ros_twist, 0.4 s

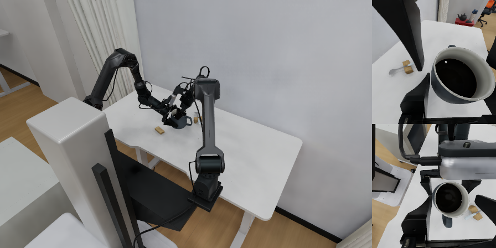R 347 55 183, -17 46 -87, 95 32 -1, 99. L 339 62 126, 28 -78 -56, -94 -33 -1, 93. Camera -494 -531 943, 65 42 -64, 54 -84 0

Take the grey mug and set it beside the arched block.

right_twist: {linear: {x: 0.021, y: -0.065, z: 0.120}, angular: {x: 0.01, y: 0.00, z: -0.23}}
right_gripper: {position: 0.100}
left_twist: {linear: {x: 0.090, y: 0.125, z: 0.005}, angular: {x: 0.00, y: 0.01, z: 0.30}}
left_gripper: {position: 0.052}
